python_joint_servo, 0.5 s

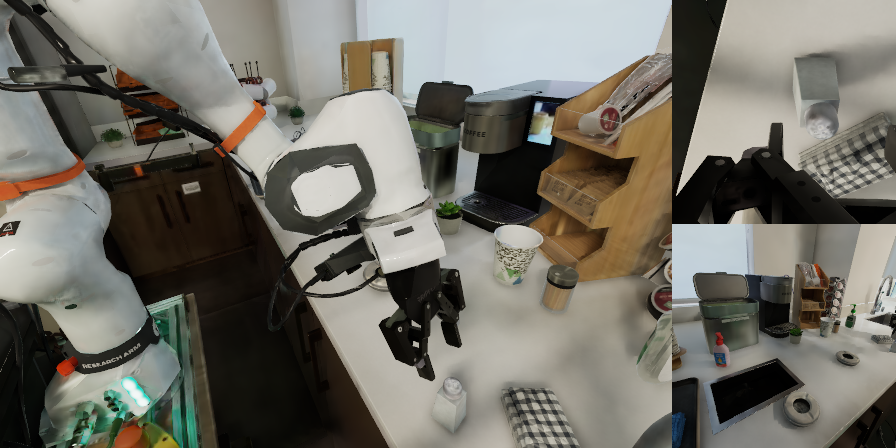R joints -4 -1 -33 -142 -31 157 61, 422 -330 106, 11 -33 -94, 95 31 0, 64. Camera 202 -547 484, 34 80 -49, 90 -43 -9
arm.servo_j([-0.066, -0.025, -0.576, -2.487, -0.541, 2.737, 1.068])
arm.gripper.move(0.064)

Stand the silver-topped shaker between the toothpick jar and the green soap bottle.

arm.servo_j([-0.099, 0.139, -0.570, -2.455, -0.414, 2.869, 0.953])
